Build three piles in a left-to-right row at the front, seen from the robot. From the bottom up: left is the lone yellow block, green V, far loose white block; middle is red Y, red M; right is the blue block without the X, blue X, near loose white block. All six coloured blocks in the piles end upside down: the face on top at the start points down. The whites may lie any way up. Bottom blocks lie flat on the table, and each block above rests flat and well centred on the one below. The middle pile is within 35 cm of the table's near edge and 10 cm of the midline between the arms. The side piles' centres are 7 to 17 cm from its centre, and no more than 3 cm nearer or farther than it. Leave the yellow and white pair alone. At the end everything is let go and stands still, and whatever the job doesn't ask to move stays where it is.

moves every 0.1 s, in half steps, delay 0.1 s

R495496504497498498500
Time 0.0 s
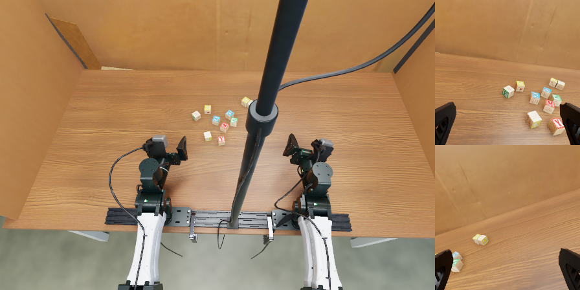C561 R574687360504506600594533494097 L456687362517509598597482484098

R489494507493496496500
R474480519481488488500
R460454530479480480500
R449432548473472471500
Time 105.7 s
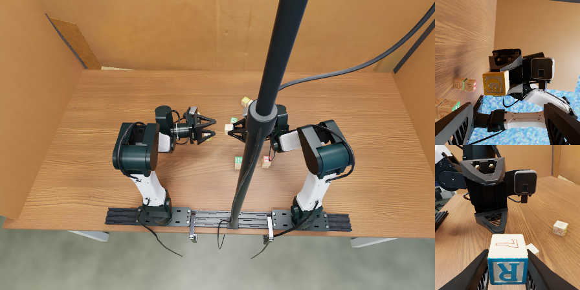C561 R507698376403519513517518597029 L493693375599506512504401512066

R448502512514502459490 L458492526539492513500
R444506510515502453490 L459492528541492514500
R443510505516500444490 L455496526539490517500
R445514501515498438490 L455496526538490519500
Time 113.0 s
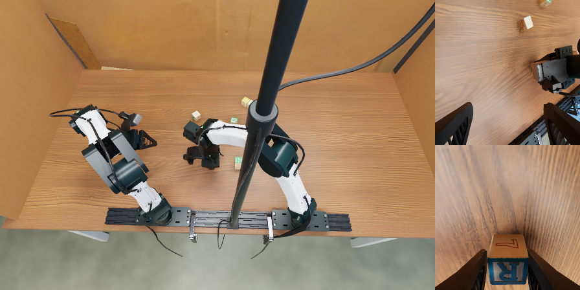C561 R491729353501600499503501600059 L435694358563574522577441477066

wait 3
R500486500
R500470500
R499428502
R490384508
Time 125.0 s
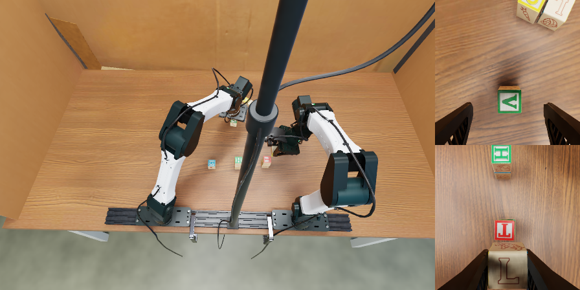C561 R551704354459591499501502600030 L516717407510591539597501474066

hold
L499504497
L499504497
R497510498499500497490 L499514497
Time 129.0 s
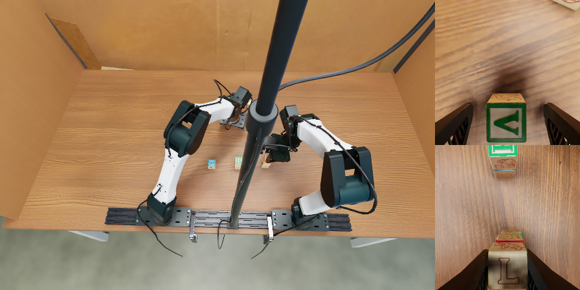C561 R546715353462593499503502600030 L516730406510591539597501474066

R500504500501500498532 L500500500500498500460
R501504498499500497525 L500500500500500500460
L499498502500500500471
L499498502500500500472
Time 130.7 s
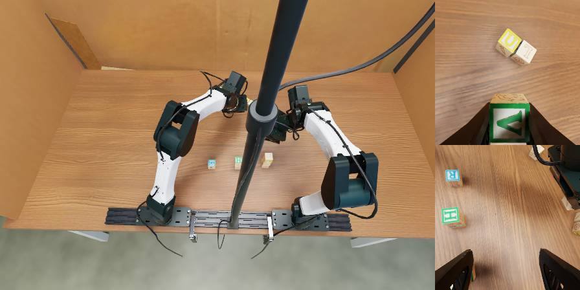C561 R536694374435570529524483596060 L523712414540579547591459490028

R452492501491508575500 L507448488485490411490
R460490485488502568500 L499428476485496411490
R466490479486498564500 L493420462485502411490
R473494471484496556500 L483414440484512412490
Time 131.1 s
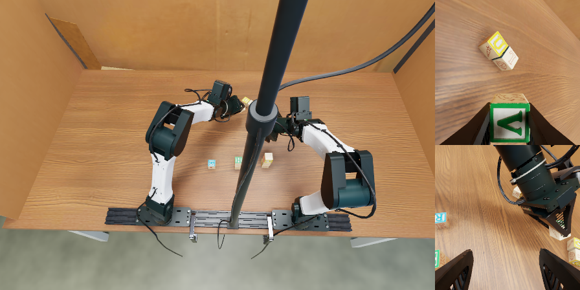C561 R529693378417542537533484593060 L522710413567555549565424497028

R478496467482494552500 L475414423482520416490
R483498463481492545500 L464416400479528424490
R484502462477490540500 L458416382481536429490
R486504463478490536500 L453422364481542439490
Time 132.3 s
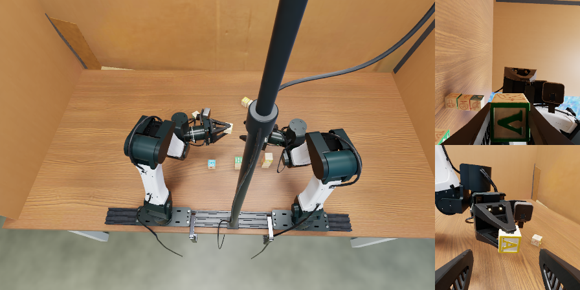C561 R519690370404501527527499596060 L509694375599502517501400505028

R493504503494504501500 L490474494507504497490
R500502507497504501500 L490474496508504498490
R501500506 L489474498508502498490
R502500504 L489474498508502498490
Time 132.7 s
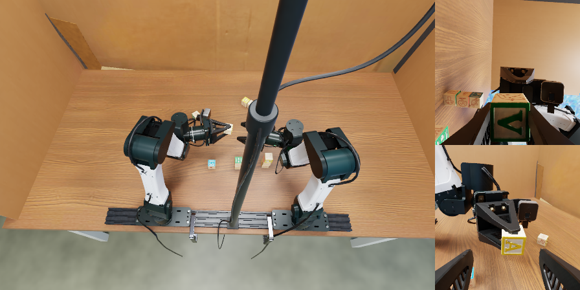C561 R518691370404501527527501596060 L509694374599502516501400506028

R502500504 L489474498508502498490
R502500504 L489476498508502498490
R501500506 L489476498508502498490
R502500504 L489476498508502498490
R502500504 L491476499508502498490
R502498504 L489476498508502498490
R502498504 L492480497508502498490
R502498504 L494484499507502500490
R502500504 L494484499506502499490
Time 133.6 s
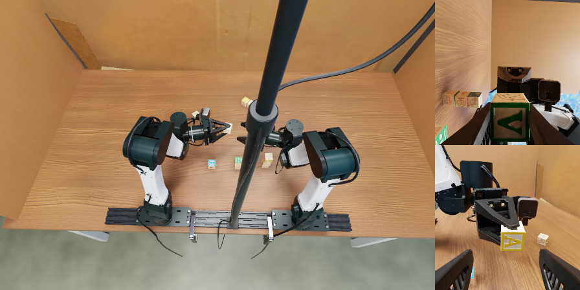C561 R518691370404501527527501596060 L508693374599501516501400504028

R502498504 L494484499507502500490
R502500504 L494484499508502498490
R502498504 L496484500508502498490
R502500504 L496484500507502500490
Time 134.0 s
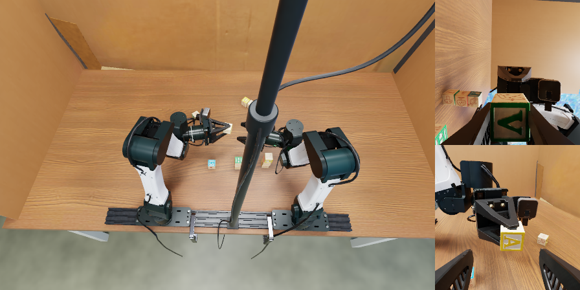C561 R518691370404501527527501596060 L508693374599501515501400504028

R502500504 L496486500
R502500504 L496486500506502499490
R502500504 L494482501508502498490
R502500504 L496482500508502498490
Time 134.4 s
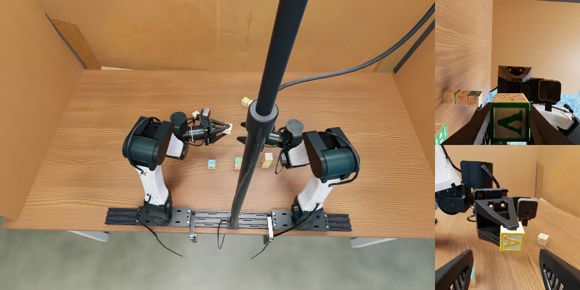C561 R518691370404501527527501596060 L508693374599502515501400505028

R502500504 L494484501508500498490
R502500504 L494484501508500498490
L494486501506500499490
L494488501
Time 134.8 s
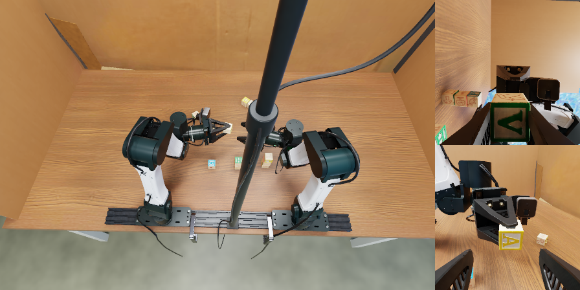C561 R518691370404501528528501596060 L508692374599501515501400504029

L494486501
R490504505497500501500 L497494501
R480506509497498501500 L500500500500500500490
R468506513
R462498516502496501500
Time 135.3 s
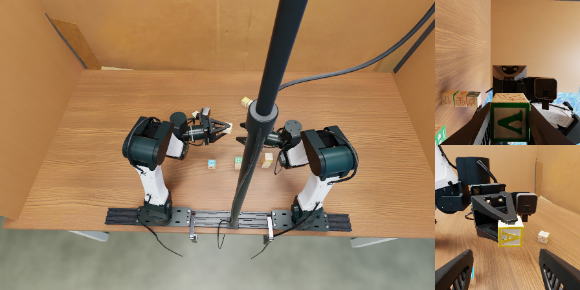C561 R516693371404502527527504596060 L508692374599501515500400504029

R463494517
R468494518
R474494515503500502500
R480492513
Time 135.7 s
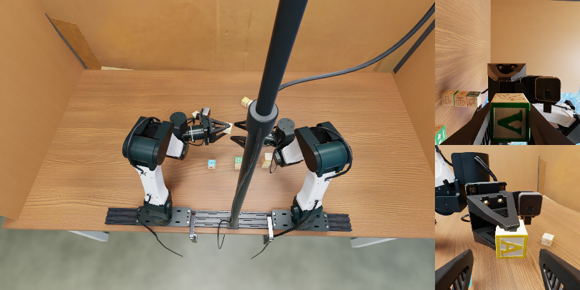C561 R511694372403502526526504596060 L508692374599501515500400504029

R481492512
R479490511
R478490510
R478492510
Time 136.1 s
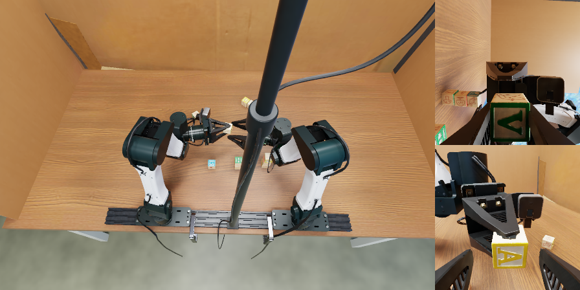C561 R508694373403501526526504596060 L508692374599501515500400504029

R485494509
R490494508
R494492506
R492492505
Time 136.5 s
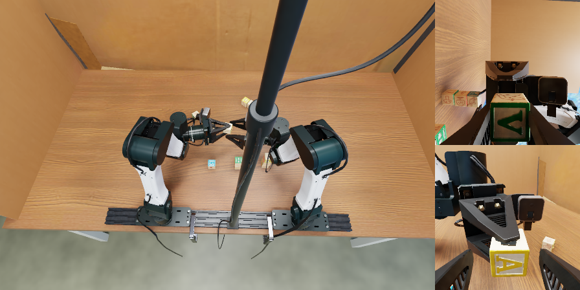C561 R507694374404501527527504596060 L508692374599501515501400504029

R492492505
R492492505
R493492503
R493492503
R494496501
R494496501
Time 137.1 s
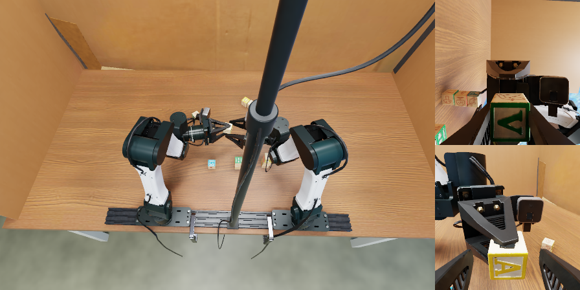C561 R507693374404501526527503596060 L508692374599501515501400504029

R494496501
R494496501
R494496501
R494496501
R496496502
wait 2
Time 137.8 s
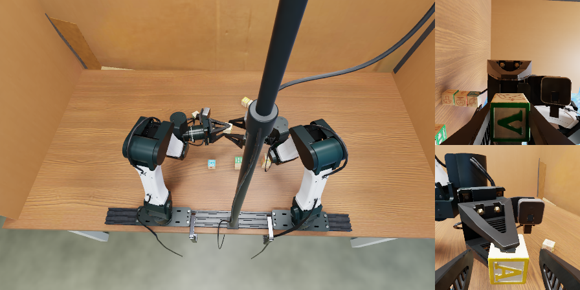C561 R506693374403501526526503596060 L508692374599501515501400504029

hold
hold
R500500500500498500460
R500500500500498500460
R501500498500498500461
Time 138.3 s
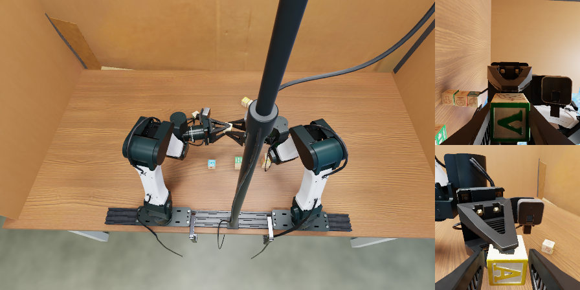C561 R506693374403501526526503597029 L508693374599501516501400504029

R501500498500500500472
R500500500500500500473
R503500499500500500473
R501500498 L500500500500500500539
L500500500500500500539
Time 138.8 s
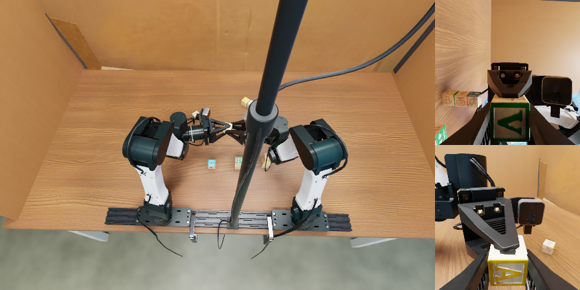C561 R506693374403501526526503597029 L508693374599501516501400504037

L500500500500500500528
hold
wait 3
R515500495 L485500498
R529502492 L473500495
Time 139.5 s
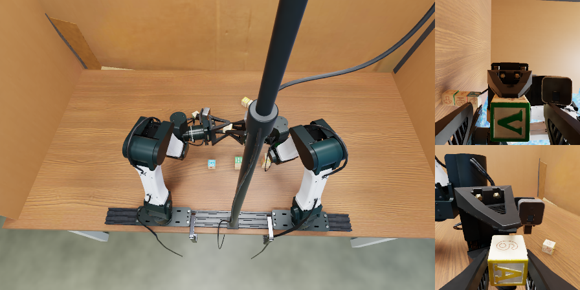C561 R506693374403501526526503597029 L508693374599501516501400504066

R528502485500498493490 L439498507508492503500
R524504477498496485490 L416492518517486506500
R511496471504492479490 L403486543532472517500
R504486472514490478490 L406484557545466526500
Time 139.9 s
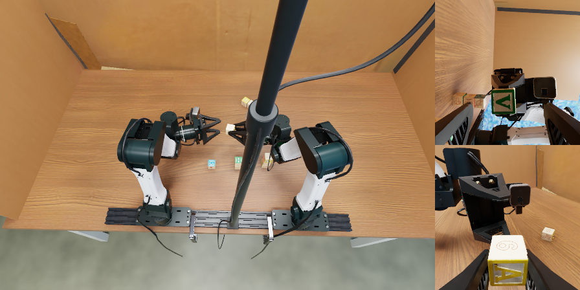C561 R509696373404511526528512595029 L494694379596506527504400506066

R499484476519490477490 L410478564558462539500
R492476483525488475490 L409474575565460547500
R486472489527488472490 L403472572567460558500
R481472493526488469490 L397472568565462566500
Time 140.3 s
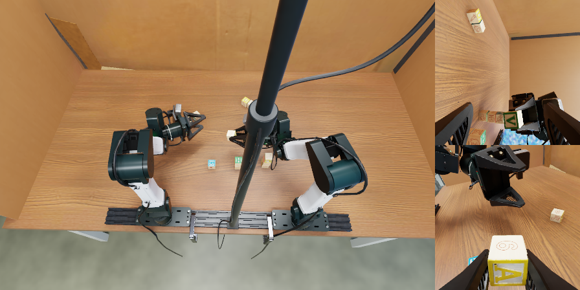C561 R509699368406528520525514596029 L479695386586518547524403493066

R478474493528488463490 L391476550558468574500
R477476495525488459490 L389476539554472580500
R473478495525488452490 L389478520548482586500
R472480496524488447490 L389478508541488589500
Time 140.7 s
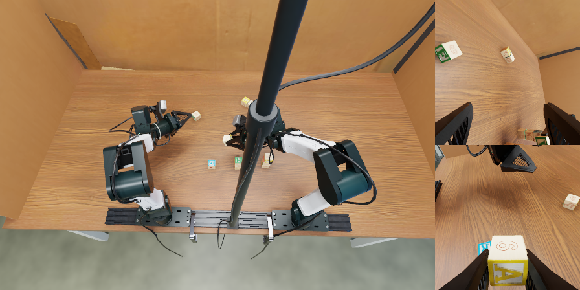C561 R506700364415551512521512597029 L463697388568538563557419488066

R470484495522486438490 L391478489534496592500
R469488497518486433490 L394478474528502595500
R469498500516486430490 L399478454521512595500
R472512499510488426490 L404476442515518594500
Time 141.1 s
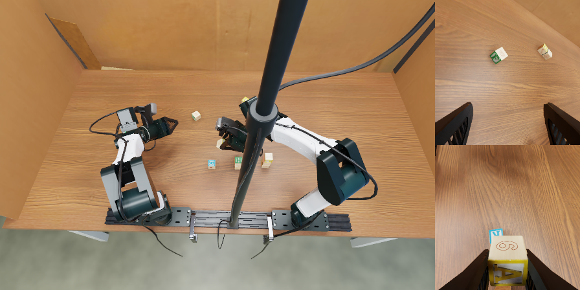C561 R500698358438578504513506599029 L448698380547560565584448487066

R474514500509490425490 L418476428508526590500
R471512501509490425490 L428476420503532586500
R471518501508492430490 L442476434501532571500
R468526502507492432490 L453476450501530559500
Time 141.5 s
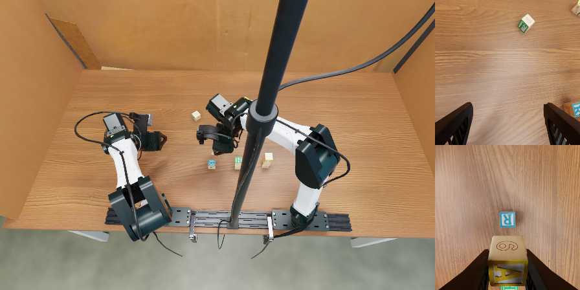C561 R495700353478597496504505600029 L439698363530577556595480478066

R477542507507498450490 L466478467501524543500
R483554513508500468490 L474478477503520533500
R496546514506502483490 L480478495505512522500
R498536511505502492490 L485478505507508516500
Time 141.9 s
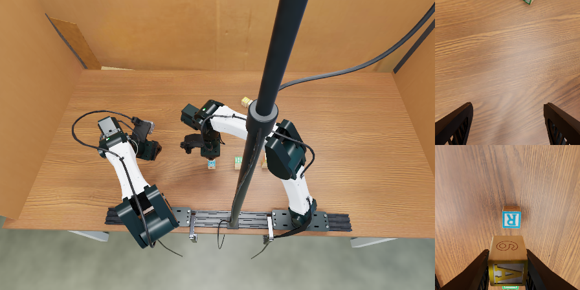C561 R492708353501600497502503600029 L436698357523583551594494467066

R499520506 L489478510506504509500
R499514502 L491476511507500507500
R505514496 L491476511507500504500
R503514495 L491478511507500504500
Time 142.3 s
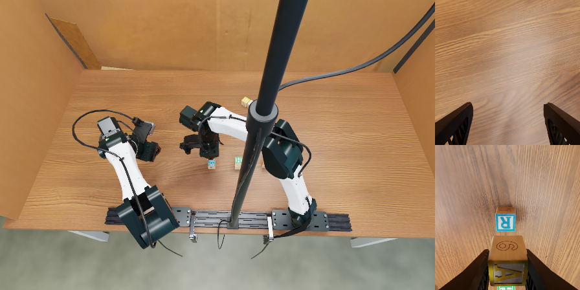C561 R491709354501600500502500600029 L435698357521584551594497466066

R503514495 L493478512507500504500
R503514495 L493478512505498503500
R503514495 L493478512505498503500
R503514495 L493478512505498503500
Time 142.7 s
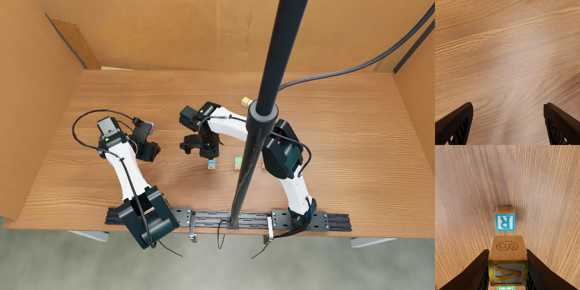C561 R491709354501600500503500600029 L435698357521584551594497466066

R504512493 L493478512506498501500
R503510495 L495478511506498501500
R502508497 L495478511506498501500
R501506498 L495478511506498501500
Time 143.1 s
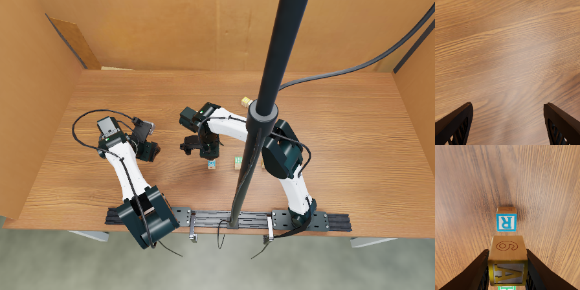C561 R491710354502600499502501600029 L435698357521584551594497466066

R501506498 L495478511506498501500
R501506498 L495478511506498501500
R501504498 L496482510
R501504498 L499488506
R501504498 L500494504
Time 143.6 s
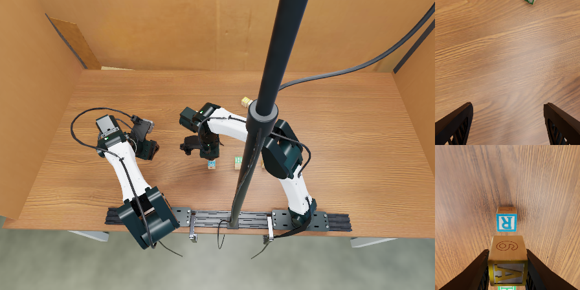C561 R491710354502600499502501600029 L434695358520583553594499466066

R501504498 L499498502
R501504498
R501504498
R501504498
hold
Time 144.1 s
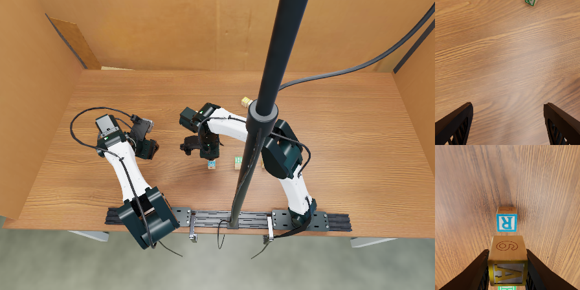C561 R491710353502600499502501600028 L434695358519583553594499466066

hold
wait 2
R498510499
R498520499
R499530497
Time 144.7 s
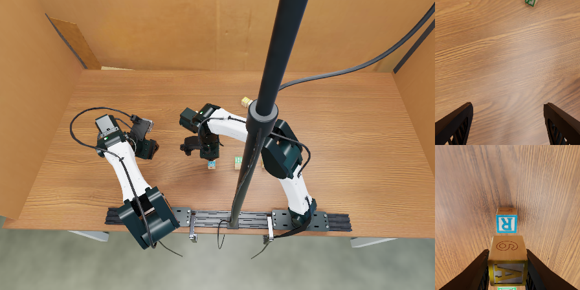C561 R491712354502600499502501600028 L434695358520582553594499466066

R499532497
R498530496
R498524496
R498520496
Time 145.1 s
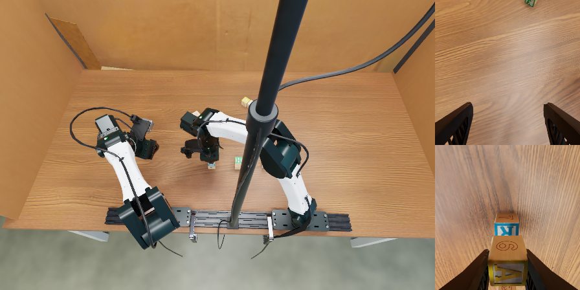C561 R491717353502600499502501600029 L434695358520582553594499466066

R499514497
R499512497
R499514497
R499516497
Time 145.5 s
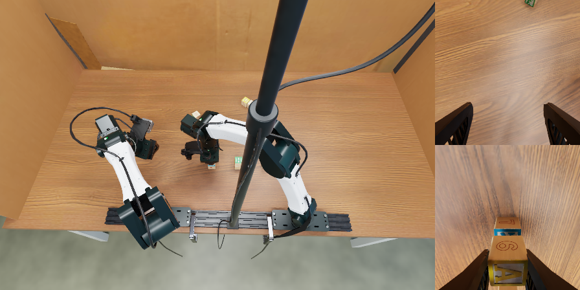C561 R491720353502600499503501600029 L434695358520582553594499466066

R499514497
R499508497
hold
hold
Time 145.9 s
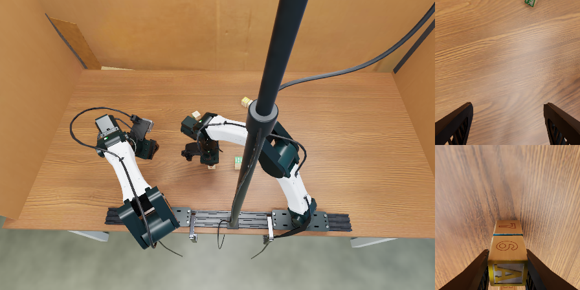C561 R491722353503600499503501600029 L434695358520582553594499466066

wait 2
R500502500
R500502500500500500533
R500502500500500500533
R500500500500500500525
hold
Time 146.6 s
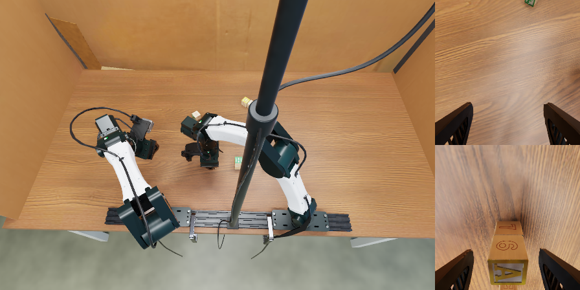C561 R491722353502600499502501600060 L434695358520583553594499466066

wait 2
R502482501 L508502510496504502500
R502466501 L515504521495508504500
R499420502 L536510555488516511500
R489374510504500505500 L555516582481524519500
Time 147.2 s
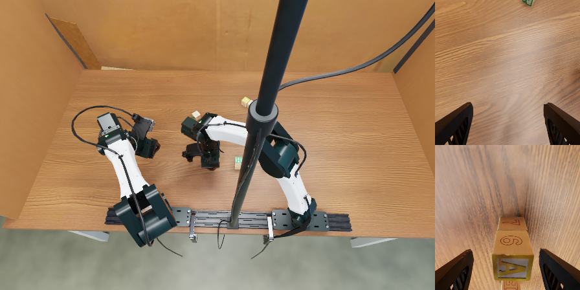C561 R493720351507600496503504600060 L437696362522584550592499461066

R512352519513512517500 L569524604472526525500
R544350520519524526500 L570530614468526529500
R598380516520540532500 L569530623469528535500
R639414516521554534500 L570530622469528535500
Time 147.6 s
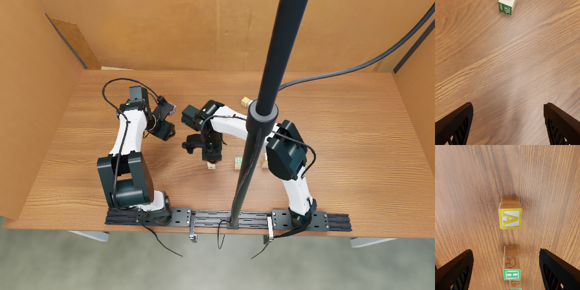C561 R499700353499600502511498599060 L451700382522593530582499442066

R659454514521562534500 L568528613472530534500
R661476506519562533500 L563526610477530533500
R659484502518562535500 L556526599481528531500
R656484503518560535500 L553526592483528527500
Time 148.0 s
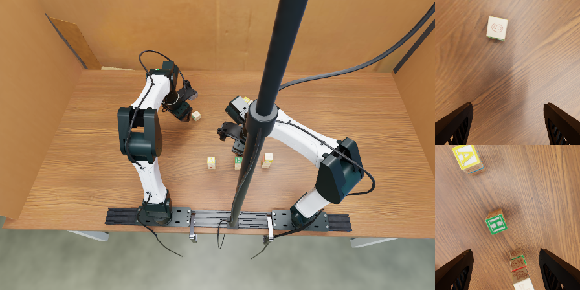C561 R527697355485597518546491588060 L464705401512599510572498430066

R653484504520558536500 L547532579485528524500
R649486503522554537500 L544538570489528521500
R637488500520548536500 L533550549491524518500
R625488500521540534500 L525558535495520516500
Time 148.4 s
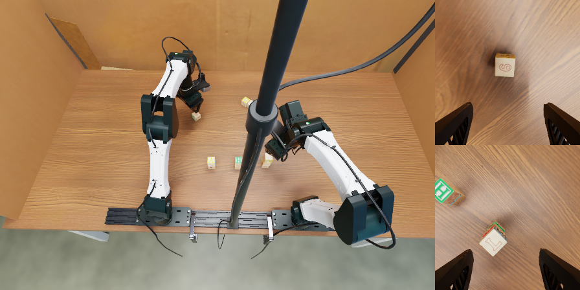C561 R556697356480591535579493562060 L471711414505600501564498423066

R592488500520526529500 L512552515497514512500
R564486502518514523500 L506544501496510510500
R534484502517504518500 L503526495497508508500
R521484504516500512500 L504524490496508507500
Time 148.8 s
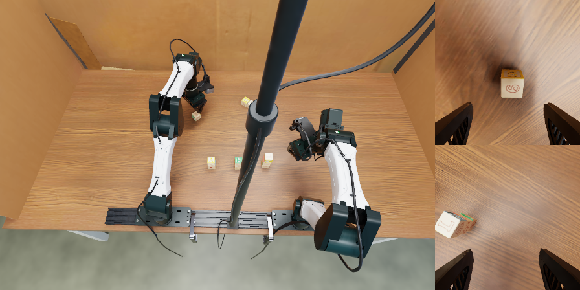C561 R571698357477587545590501544060 L472715417503600501562499421066

R506486501514496508500 L502524485495508508500
R499484502511494505500 L502524485493508507500
R494486501511494502500 L502520485493508507500
R496486502509496501500 L504518486495508508500
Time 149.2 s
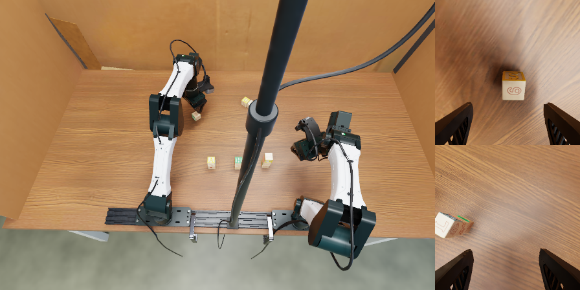C561 R572697357474585547590503544060 L472716417503600501561499421066

R497486501509496501500 L504518486495508508500
R497486501509496501500 L504518486493508507500
R497486501509496501500 L504518486494508506500
R497486501507496500500 L504518486494508506500
R499486502507498500500 L504518486493508507500
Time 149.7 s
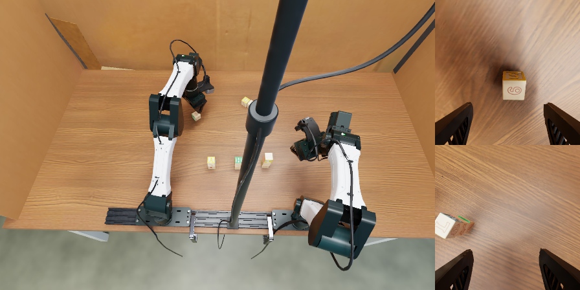C561 R572697357474584547589503545060 L472716417502600501561499421066

R499486502507498500500 L504518486493508507500
R499486502507498500500 L504518486494508506500
R499486502507498500500 L505518489496508507500
R500486500507498500500 L504518486493506507500
R500486500507498500500 L504518486493506507500
R499486502507498500500 L504518486494506506500
R499486502507498500500 L506518487496506507500
R499486502507498500500 L504518486493506507500
R500486500507498500500 L504518486493506507500
R500486500507498500500 L504518486494506506500
R499486502507498500500 L505516489496506507500
R499486502507498500500 L504518486494506506500
R499486502507498500500 L504518486493506507500
R500486500507498500500 L504518486493506507500
R500486500507498500500 L504518486494506506500
R499486502507498500500 L506518487496506507500
R499488502506498501500 L504518486494506506500
R499488502506498501500 L504518486493506507500
R499488502506498501500 L504528486494506506500
R499488502507498500500 L503536488494504506500
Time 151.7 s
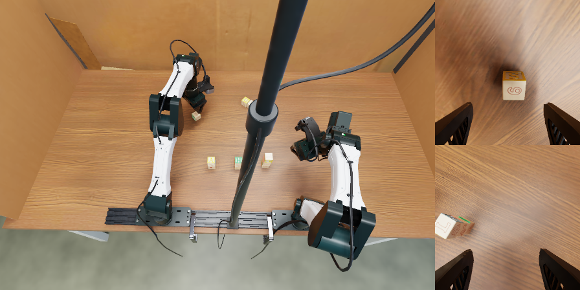C561 R572697357474584547589503545060 L472716417502600501561499421066

R499488502507498500500 L502550485493504507500
R500492500 L502554482493502507500
R500494500 L500554481493502507500
R500494500 L501546479493502507500
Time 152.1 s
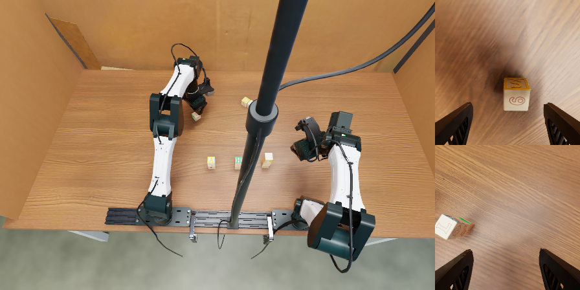C561 R572696357474583549589502545060 L472722418503600501561499421066

R500496500 L502538482493502507500
R500496500 L501530484493502507500
R500496500 L501532484493502507500
R500496500 L501538484493502507500
